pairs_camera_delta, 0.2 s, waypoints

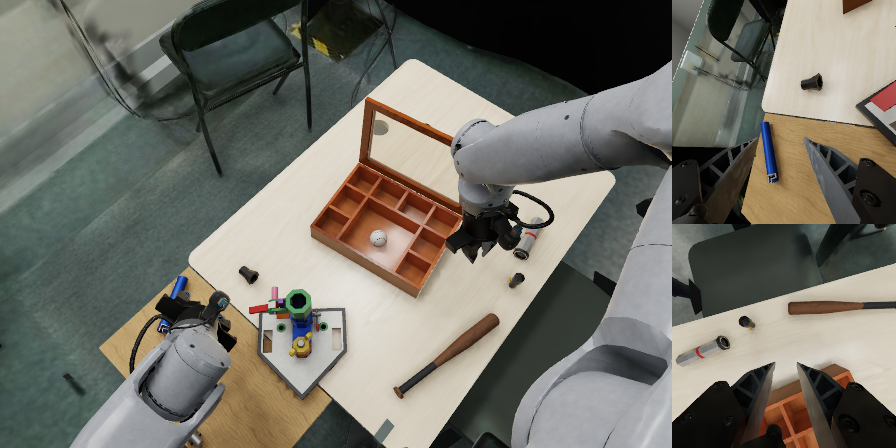R 262 59 858, 14 65 75, -85 47 -25, 24. L -248 150 847, -22 -21 95, 76 58 30, 52. Camera 902, 0 -47 -88

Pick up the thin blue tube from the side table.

R: position x=+26 y=+3 z=+2 rotation rx=-0.2 ry=-1.3 rz=-1.7 grip=+1 | L: position x=-12 y=-7 z=+1 rotation rx=-2.1 ry=+1.1 rz=-3.1 grip=+2
